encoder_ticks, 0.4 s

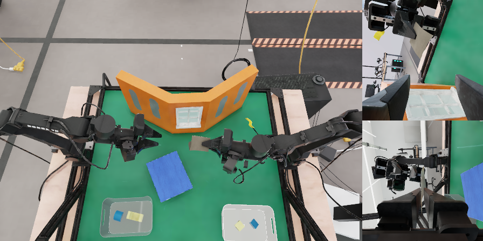R joints 14 69 35 24 24 -85, -19 -72 258, 19 97 -14, -5 -13 -99, 4. L joints -6 60 48 -8 -8 71, -12 97 282, 4 -94 -33, -29 31 -91, 44. Camera -286 3 1023, 42 1 -91, 2 -100 -1
2207,2827,2452,2317,2316,1082,4,1983,2734,2589,1961,1958,2859,44

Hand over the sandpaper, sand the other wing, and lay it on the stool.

2157,2935,2437,2566,2192,1037,1,1989,2801,2690,1892,1986,3019,35
